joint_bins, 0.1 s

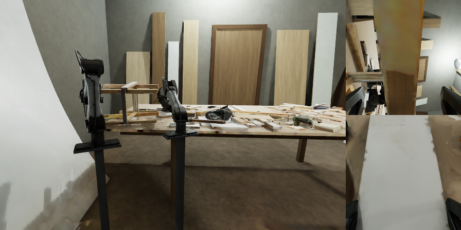R joints -9 151 128 -44 41 59, 554 -432 27, 19 -69 -69, -97 -24 -2, 98. L joints 7 83 28 62 33 -94, 399 184 247, 89 -45 11, -9 5 99, 85. Camera -889 233 333, 89 -41 -20, -42 -91 1

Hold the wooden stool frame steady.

128 127 126 130 128 127 255 128 128 128 128 128 128 220
